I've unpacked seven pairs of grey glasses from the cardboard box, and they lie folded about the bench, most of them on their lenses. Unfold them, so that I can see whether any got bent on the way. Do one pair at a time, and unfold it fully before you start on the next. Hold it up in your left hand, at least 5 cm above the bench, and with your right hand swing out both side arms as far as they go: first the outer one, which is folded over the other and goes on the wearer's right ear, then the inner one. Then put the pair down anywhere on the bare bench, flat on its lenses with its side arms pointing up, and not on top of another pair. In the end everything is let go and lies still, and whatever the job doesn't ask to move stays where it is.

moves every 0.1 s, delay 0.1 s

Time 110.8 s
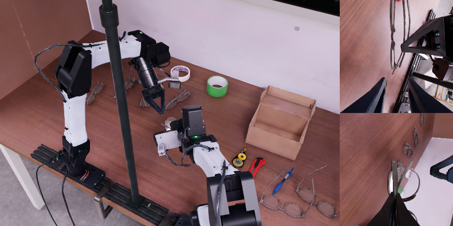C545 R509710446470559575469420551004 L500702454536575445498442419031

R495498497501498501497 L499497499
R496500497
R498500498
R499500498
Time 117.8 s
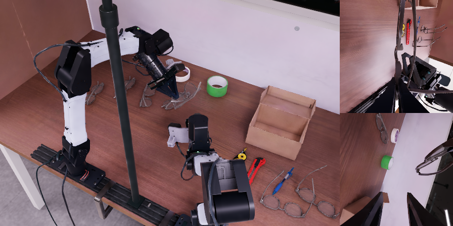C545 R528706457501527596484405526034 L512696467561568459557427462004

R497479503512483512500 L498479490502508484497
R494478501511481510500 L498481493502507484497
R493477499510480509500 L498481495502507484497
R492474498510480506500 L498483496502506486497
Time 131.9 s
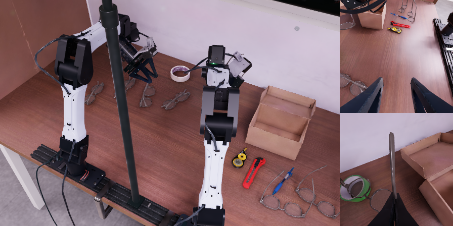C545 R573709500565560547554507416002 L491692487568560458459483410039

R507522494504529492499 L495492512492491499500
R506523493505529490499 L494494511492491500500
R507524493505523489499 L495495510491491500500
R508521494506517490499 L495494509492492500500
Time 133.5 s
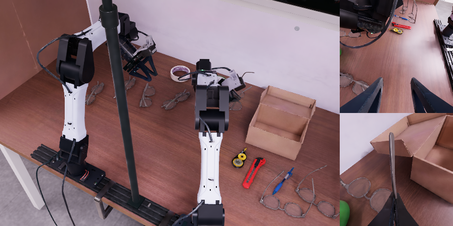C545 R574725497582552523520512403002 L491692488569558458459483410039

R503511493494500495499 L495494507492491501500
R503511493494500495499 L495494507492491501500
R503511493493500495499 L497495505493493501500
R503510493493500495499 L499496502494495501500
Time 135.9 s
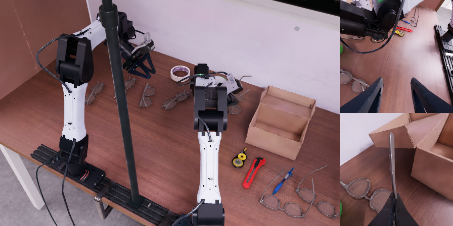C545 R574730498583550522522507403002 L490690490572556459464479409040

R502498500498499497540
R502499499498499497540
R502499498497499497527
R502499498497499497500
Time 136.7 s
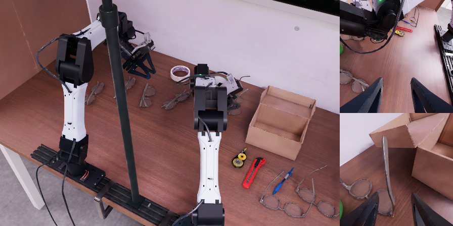C545 R574730498583550523522508403045 L490690490572556459464479409040

R489483496498500494500
R482469499502500495500
R485466501504500495500
R478467505505497500500 L497500503500499500500
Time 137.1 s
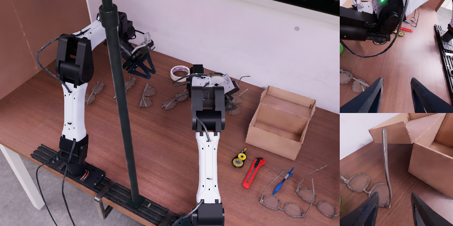C545 R568729497583551522523505403045 L490690490572556459464479409040

R471468505504495505500 L495500505500498500500
R470469506505494506500 L495500505
R465474512505490511500 L493500507500497500500
R463482514502487514500 L491501508500496500500
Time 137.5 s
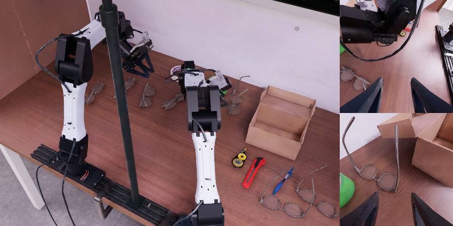C545 R559726498578556527527508404045 L488690492573556461467479408040

R461488515500485517500 L489501510500495500500
R459490516499483518500 L489501510500495500500
R455489516499481518491 L489501509500496500500
R454487515500480518491 L489501509500496500500
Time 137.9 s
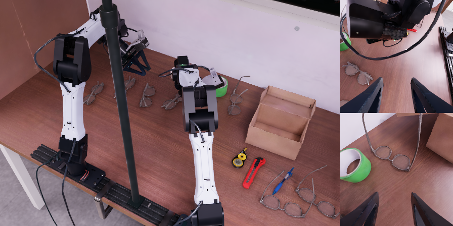C545 R547728502562570535537513408041 L485690495575556465472479406040

R452484513500479517495 L489501509501496500500
R450482513501478517500 L489501509501495500500
R449478512501478517500 L489501509500496500500
R449477511502477517500 L488501508500496500500
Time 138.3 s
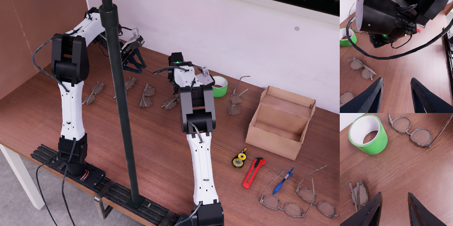C545 R532729505540582542548520415036 L481690499577556469477479405040

R464477508502483512500 L493501505
R463478506502482511500 L493500505500497500500
R461477507503482512500 L492501505500497500500
R467478505503484509500 L493500505
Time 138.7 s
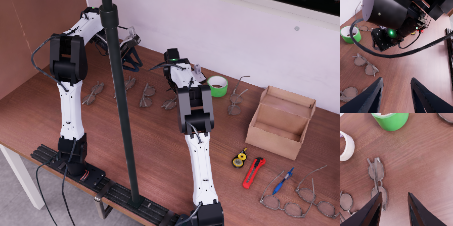C545 R520728506521587545556527422036 L478690501578556472481479404040

R473488506502486507500 L495500503
R481497506501489504500 L497500501500499500500
R485503507501491503500 L497500501
R487509507500492502500 L497501501
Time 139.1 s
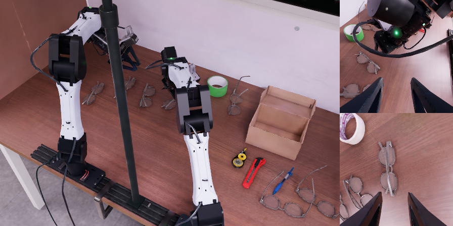C545 R514727507510588546559532426036 L476690502578556474483479404040

R489514506499492501500 L498501501
R490518506499492500500 L499501501500499500500
R492519505498493499500 L499501501
R493519504498493499500 L499500500
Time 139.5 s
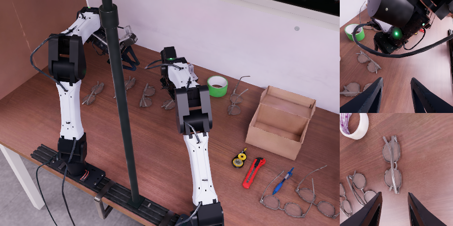C545 R511729508506588547560534427036 L476690502579556474484479404040

R494515503499494498500 L499500500
R496513505500494498500
R497513507500495498500
R498515507500495498500
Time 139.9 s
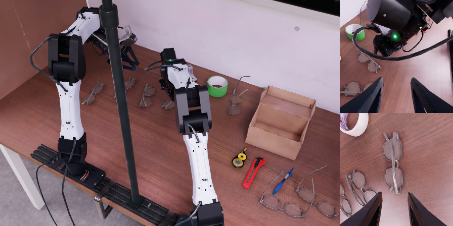C545 R510731509504588547560535428036 L476690502579556475484479404040

R499515506500495498500
R500512505500495497500
R500510503499495497500
R501510502499496497500
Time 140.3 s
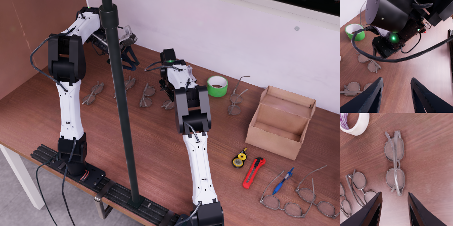C545 R510732510503588547560536429036 L476690502579556475484479404040

R501510502499496497500
R501510502499496497500
R501510502499496497500
R501510502499496497500
R501510502499496497500
R501509502499496497500
R501508502499496497500
R501504502500497498500
R501501503
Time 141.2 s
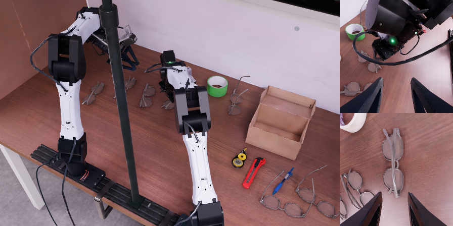C545 R510735510503589546562534430036 L476690502579556475484479404040

R501500502
R501500502
R501500502
R501500502
R501500502
R501500502
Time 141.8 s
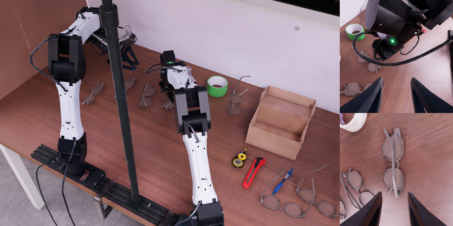C545 R510734510503589546563534431036 L476690502579556475484479404040

hold
hold
R504507506501501498500
R506512511502502496500
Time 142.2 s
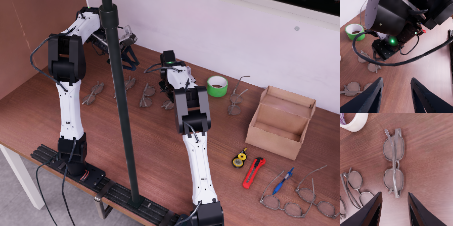C545 R509734511503588547564534431036 L476690502579556475484479404040

R507520513502502495500
R508524513501503494500
R508520511501503495500
R507515511501503496500
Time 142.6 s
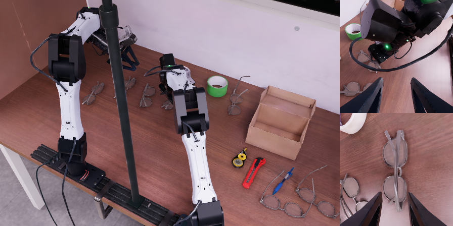C545 R510741515506588548564534431036 L476690502579556474484479404040

R506510509502502496500
R506508509502502496500
R506508506501502497500
R506507504501502497500
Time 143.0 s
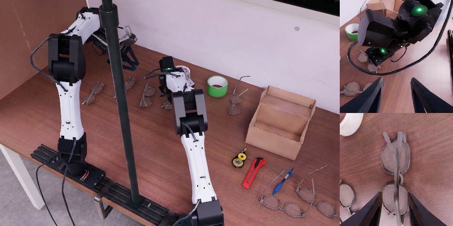C545 R511745518508587549564533431036 L476690502579556474484479404040

R503504502500501498464
R501501500500500500464
R502501499500500500489
R502502498
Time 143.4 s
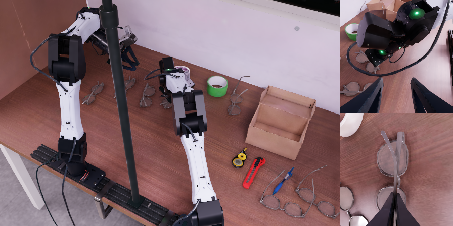C545 R510745519508586550564534431004 L476690502579556474484479404040

R502502498
R502503497
R503494497499501499497
R505486497500502498497
R504471497502502498497 L500500499
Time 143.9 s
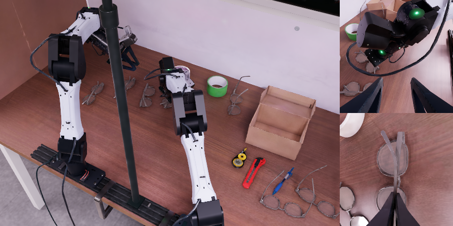C545 R511746518508587549564533431004 L476690502579556474484479404040

R502455500505502499497 L501500499
R501444501507502500497 L501499498499499500500
R504433497509502504497 L505495491497498501500
R507424493510503507497 L509492484495498503500
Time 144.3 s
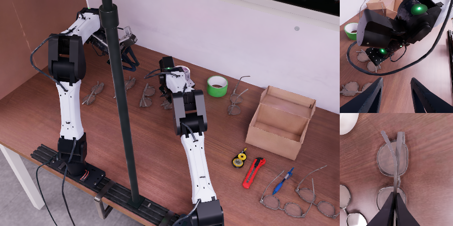C545 R511742517509587548564532431004 L476691502579556474485476404040

R507422486511503509497 L513490479491496505500
R505430482512502511497 L516492478488495506500
R507449483509502510497 L513497482488495506500
R508457477508501510497 L512500483485493507500
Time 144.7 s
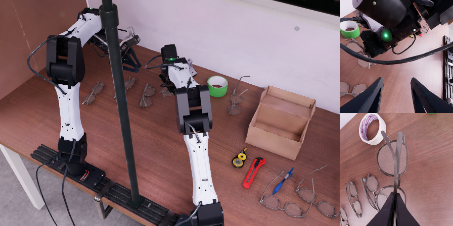C545 R511722514501581558561545435004 L479688496578556472491467406040

R507459473510500511497 L513500481483492508500
R506464475507501510497 L511498483486493507500
R506459472509500510497 L511497481486493508491
R505458469511500511497 L512498480485492508491
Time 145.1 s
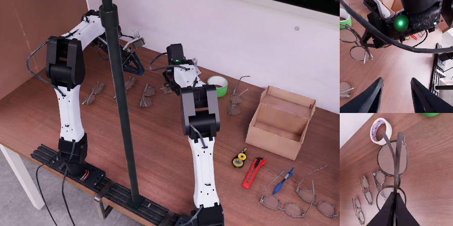C545 R511714508494576565558556440004 L483688491577556469500453412035

R505468470508500509497 L510499483487493507495
R505468467508499510497 L510499482486493508500
R505470463510498510497 L510499480484492509500
R506477465507499509497 L508500483487494508500
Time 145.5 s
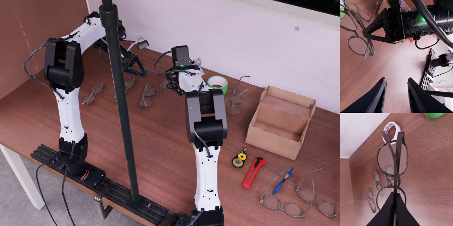C545 R512707499486568572554566448004 L486688486576556467509440420031

R505476463508499509497 L508500482486493509500
R504478459509498510497 L509500480486492509500
R504484461507498508497 L508501482488493508500
R503484460508497508497 L507500481487493509500
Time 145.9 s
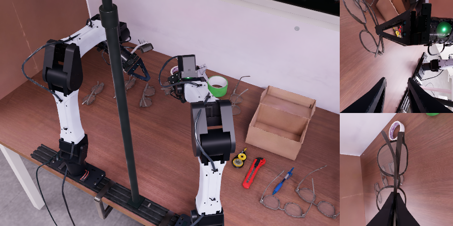C545 R513701489480560577550574455004 L489688480574556464519430431031

R502486457509496508497 L507501481486492510500
R502492458507497507497 L507502483487493509500
R500493459507496507497 L507503482487493509500
R499496462507496507497 L507504483488494509500
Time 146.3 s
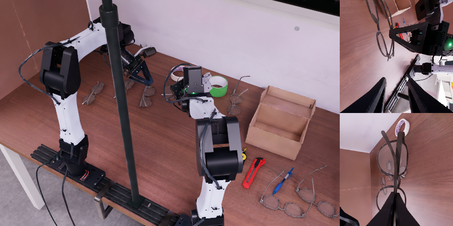C545 R513698478474550582547581465004 L491688475573556461529423443031

R499500462506496507497 L507504483488494509500
R499499468505497506497 L506504486491495508500
R499500476503498505497 L507506489493496507500
R500500483502498504497 L508508490495497506500
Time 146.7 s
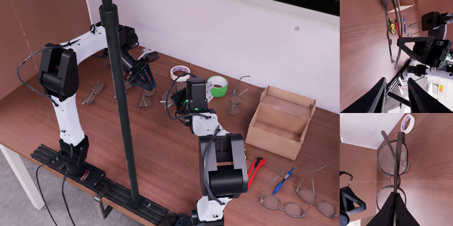C545 R512698470469544584544585472004 L493689471572556459536419453031

R501501487501499503497 L508509491495498505500
R501501488501499503497 L507509492496499505500
R502500489501499503497 L506507493497499504500
R502500489502499503497 L507507493498499504500
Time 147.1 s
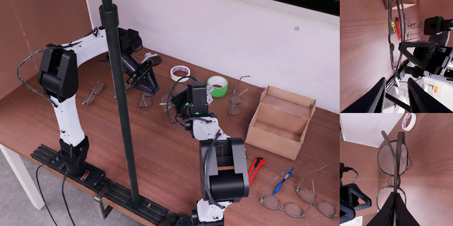C545 R512698468467543584544586473004 L495691469571556458539418458031

R502500490 L505506494499500504500
R502501490 L505504496500500502500
R502500491 L506504499502500501500
R503499491 L504503499
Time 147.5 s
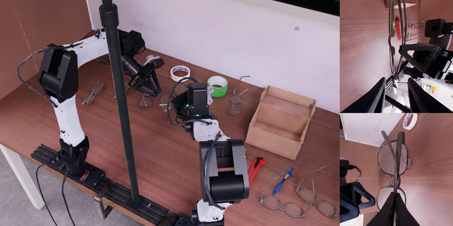C545 R511699468466542584543586475004 L497693469572556458540418460031

R503499492 L502502498
R503499492 L501501498
R503500492 L501501498
R503500492 L501502498
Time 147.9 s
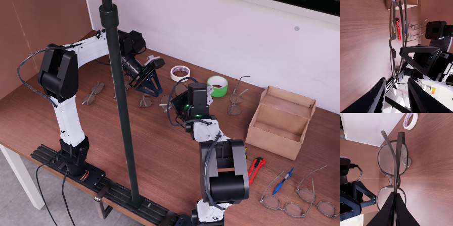C545 R511698467466542584543587475004 L498693469572556458541418460031

R503500492 L501501498
R503500492 L501501498
R503500492 L501501498
R502499494 L501501498
R501499497 L501501498
L501501498
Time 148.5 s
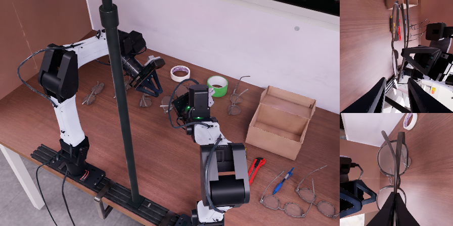C545 R512698466465541585542587475004 L498693468571556458541418460031

hold
hold
hold
hold
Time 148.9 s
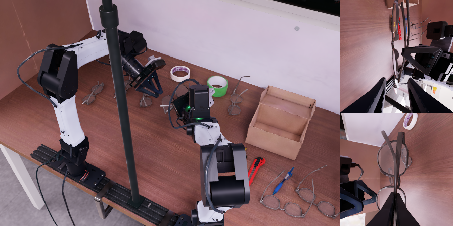C545 R512698466465541584542587475004 L498693468571557458541419459031

hold
hold
L502503500502500502500
R500499500 L505506500502499504500
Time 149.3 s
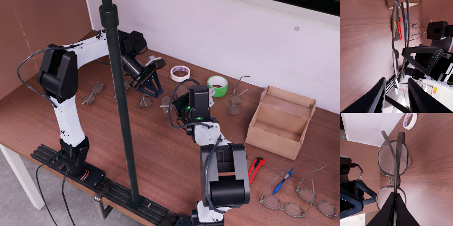C545 R512698466465541584542587475004 L498693468570558459541419458031

L507509498502499506500
L508510497501498507500
L508510497501498507500
L507510497500497507500
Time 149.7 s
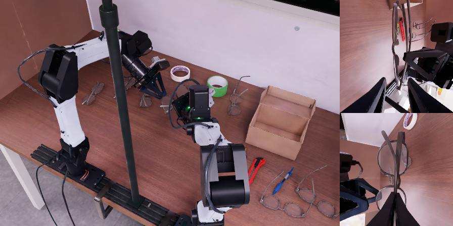C545 R512698466465541584542587475004 L502695467568562461545423454031

L507510498500497506500
L506510498500497506500
L504508499500497505500
L503507500500497504500
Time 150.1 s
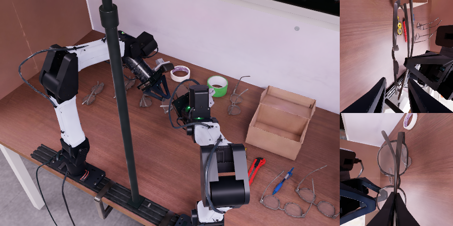C545 R512698466465541584542587475004 L504697466566566463548426454031

L501504499498498503470
L499502497497499501470
L499501498497500501491
L499501497
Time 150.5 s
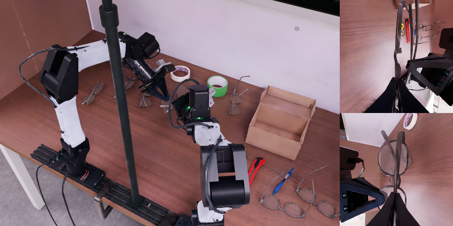C545 R512698466465541584542587475004 L505698467565567464550427455004

R500500501500500499509 L500500497
L500500498
R501500499501502496500 L503500500496498501497
R503500496502505493500 L506499502494496503497
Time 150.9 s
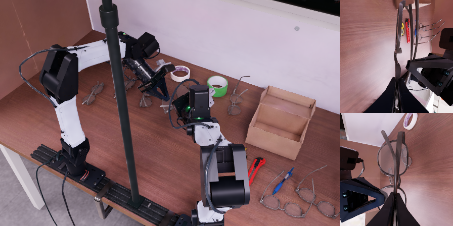C545 R512698465465541584542587475004 L505698467565567464551427455004

R508494494504510488500 L509497501488492506497
R513490493507515484500 L512496501482488508498
R516486494509517481500 L514496502478484510498
R516485494510517479500 L514497502475482512498
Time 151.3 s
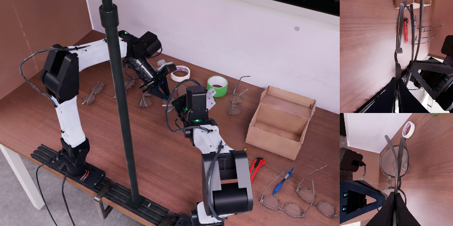C545 R515695463480539590546585474005 L507696465565566461556425465003

R515483494510516477490 L514498504475481514498
R515482494511515476495 L514499505475480514498
R514482495511514475496 L514500506474479515498
R513483495510513473496 L513502507471476517498
